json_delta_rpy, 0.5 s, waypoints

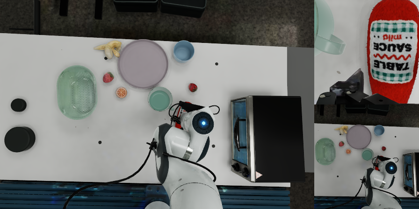R 454 -116 49, 0 0 -100, -27 -96 0, 83. Camera 458 44 1036, 8 -3 -100, 4 -100 3

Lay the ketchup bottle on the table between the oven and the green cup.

{"arm": {"position": {"x": -3.0, "y": 0.2, "z": 72.0}, "rotation": {"roll": -0.1, "pitch": 0.2, "yaw": 0.0}}}
